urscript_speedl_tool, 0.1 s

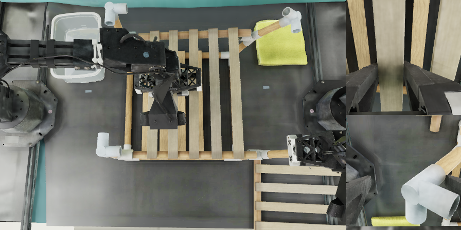R 290 598 37, 0 100 1, -100 0 0, 78. L -13 658 196, 11 99 -1, -99 11 0, 21. Camera 811, -2 98 20, 100 2 0

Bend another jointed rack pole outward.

speedl(in_tool([0.000, 0.000, 0.000, 0.00, 0.00, 0.00]), a=5) # right
rq_move(0) # right
speedl(in_tool([0.002, 0.000, -0.005, 0.00, 0.00, 0.00]), a=5) # left
rq_move(255) # left
